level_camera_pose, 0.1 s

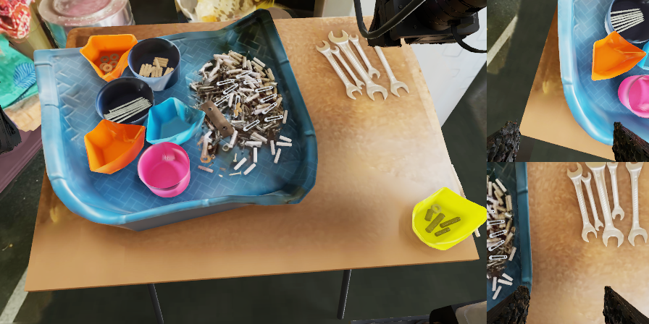R 216 343 355, -11 91 40, 99 4 16, 52. L -258 321 164, -7 93 35, 93 -8 37, 65. Camera 553, 3 91 42, 100 -4 0
R554586339489591540599504516052 L435580291493593535593492537065

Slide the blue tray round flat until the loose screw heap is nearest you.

R543595357487587547599506516052 L441587289490593534575485564064
